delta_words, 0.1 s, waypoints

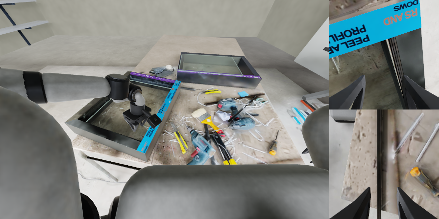R 539 428 176, -25 97 -1, -5 0 100, 31. L -120 428 312, -13 98 -15, -57 -20 -80, 44. Base. Camera 588, 0 71 70, 100 0 0

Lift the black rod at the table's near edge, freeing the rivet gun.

R down 20 tipnear 1 cw 1 open 1 L right 90 near 30 cw 7 tipright 3 open 2 B500500500
